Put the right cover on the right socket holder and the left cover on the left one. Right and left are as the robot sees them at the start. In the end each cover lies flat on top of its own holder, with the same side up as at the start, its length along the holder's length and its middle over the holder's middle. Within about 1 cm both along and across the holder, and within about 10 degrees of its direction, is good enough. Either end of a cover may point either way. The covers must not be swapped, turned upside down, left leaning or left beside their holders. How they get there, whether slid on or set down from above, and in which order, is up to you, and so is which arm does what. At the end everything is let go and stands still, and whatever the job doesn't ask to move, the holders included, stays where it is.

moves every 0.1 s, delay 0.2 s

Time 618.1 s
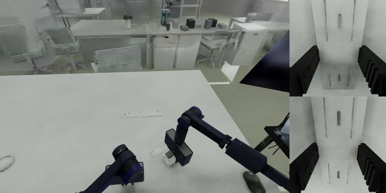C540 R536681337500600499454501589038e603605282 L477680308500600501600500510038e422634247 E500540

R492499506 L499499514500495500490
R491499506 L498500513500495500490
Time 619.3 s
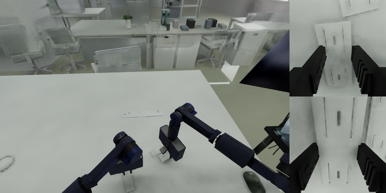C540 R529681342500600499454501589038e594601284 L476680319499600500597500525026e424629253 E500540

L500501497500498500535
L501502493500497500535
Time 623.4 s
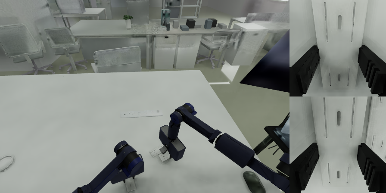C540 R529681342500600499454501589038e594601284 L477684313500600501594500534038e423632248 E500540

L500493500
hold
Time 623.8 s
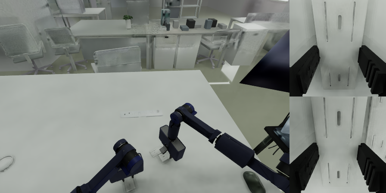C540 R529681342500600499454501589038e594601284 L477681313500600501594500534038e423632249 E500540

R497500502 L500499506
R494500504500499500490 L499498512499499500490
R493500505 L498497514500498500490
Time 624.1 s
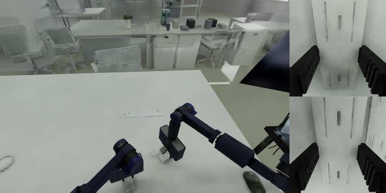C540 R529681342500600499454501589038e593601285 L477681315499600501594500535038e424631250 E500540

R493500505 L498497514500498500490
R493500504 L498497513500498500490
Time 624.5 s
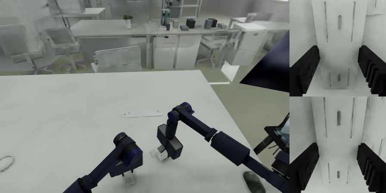C540 R526681344500600499453501588038e589599285 L476680320499600501593500537038e424629254 E500540

R493500505 L499500513500498500490
R492500505500499500490 L499499515
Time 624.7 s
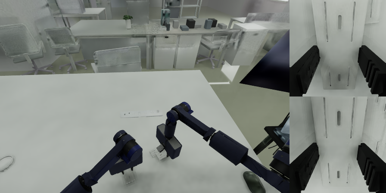C540 R525681345500600499453501588038e588599285 L476680322499600501593500538038e424628255 E500540

R492500505 L498499514500498500490
R492500505 L498500514
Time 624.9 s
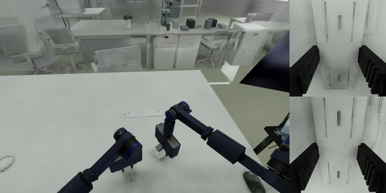C540 R523681346500600499453501588038e585597286 L475680326499600501592500540038e425627258 E500540

R492499505 L499500514500498500490
R494499504 L499499512
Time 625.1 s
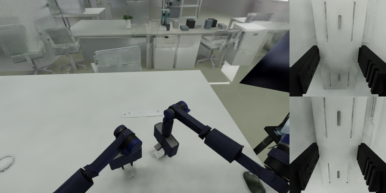C540 R522681348500600499452501588038e582596286 L475680329499600501591501541038e425625260 E500540

R495501503 L499499512500499499490
R495503503500499500490 L499500513500498499490
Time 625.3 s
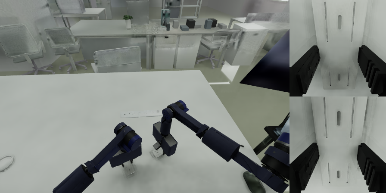C540 R521681348500600499452501588038e580595286 L475680331499600501591500542038e425624262 E500540

R494504503 L498501514
R495504503 L498501514500499500490
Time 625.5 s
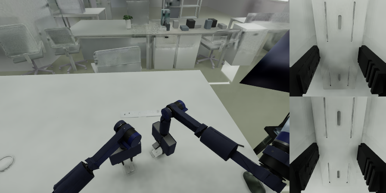C540 R520682349500600499452501588038e578594286 L474680333500600501590500543038e425622263 E500540

R495503503 L498500514500498500490
R495503503 L498500514
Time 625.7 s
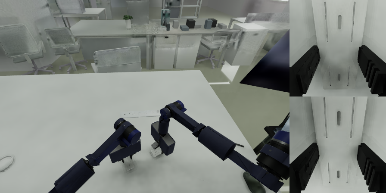C540 R519683350500600499452501588038e575592286 L474680337500600501589500545038e426620266 E500540

R496502502 L499500509
R498504501 L500505506
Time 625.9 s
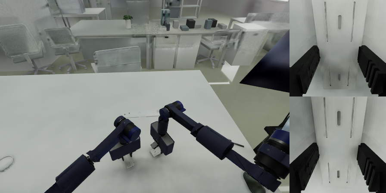C540 R518683351500600499452501588038e574592286 L473680339500600501589500546038e426619267 E500540

R499506500 L500511505
R499506500 L499512505
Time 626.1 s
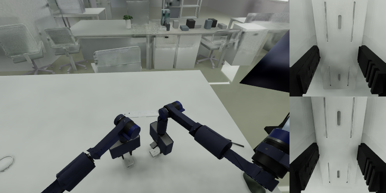C540 R518684351500600499452500588038e573591286 L473681341500600501589500546038e426618268 E500540

R499504500 L500507502
R499503500 L500502500e496498503
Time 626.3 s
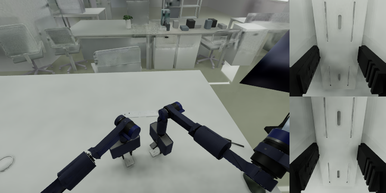C540 R517685351500600500452500588038e572590286 L473684342500600501589500546038e426618268 E500540

R500501500500499500517 L500501500500500500516e495498503
R500500500500499500517 L500501500500500500516
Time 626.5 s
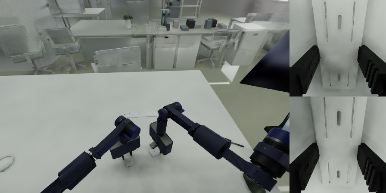C540 R517685352500600500452500588038e571590286 L474684341501600500589499545038e426617269 E500540

R500500500500500500509 L500500500500500500509
hold
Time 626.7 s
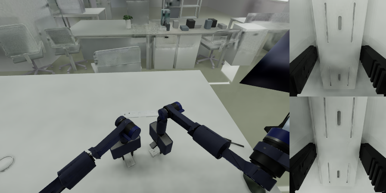C540 R517685352500600500451500587053e571590286 L474684341501600500589499545053e426617269 E500540

hold
hold
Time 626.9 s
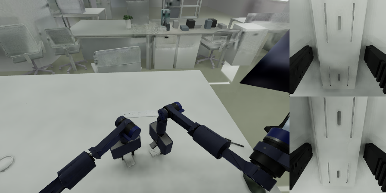C540 R517685352500600500451500587053e571590286 L474684341501600500589499545053e425617269 E500540

R500495500 L500495500500500500504
R500491500 L500490500500500500504
R500488500500500500516 L500488500500499500515
R500487500500500500516 L500487500500499500513
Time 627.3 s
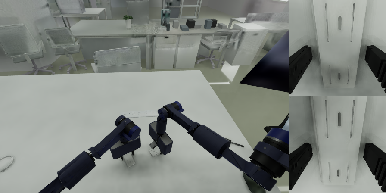C540 R517683352500600500451500587053e572590287 L474682342500600500589499545056e425617269 E500540

R500487500500500500507 L500486500500500500505
R501486500 L500486500
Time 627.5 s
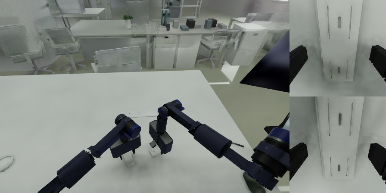C540 R517681351500600500451500587069e573590287 L474680341500600501589500545069e425617270 E500540

R501491500 L500491500
R500491501500500500512 L500491501500500500512
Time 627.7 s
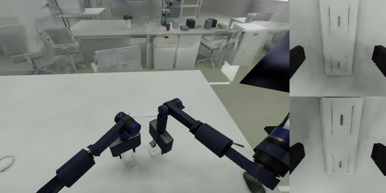C540 R517678351500600499451501587070e574590287 L474677341500600501589500545069e425616270 E500540

R500488500500500500512 L500488500500500500512
R500486500500500500505 L500486500500500500505
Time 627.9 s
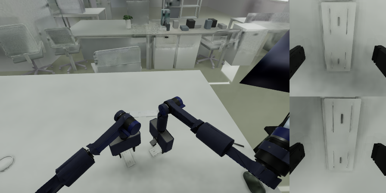C540 R517676351500600499451501587079e575590288 L474674342500600501589500545079e425616271 E500540

R500486500 L500486500
R500486501 L500487500
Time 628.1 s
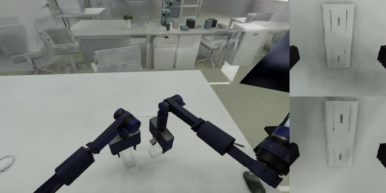C540 R517673351500600499451501587082e576589288 L474672342500600501589500545081e425615271 E500540

R500493501 L500493500
L500498500
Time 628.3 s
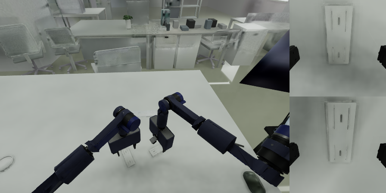C540 R517670351500600499451501587082e577589289 L474669342500600501589500545081e425615272 E500540

hold
hold
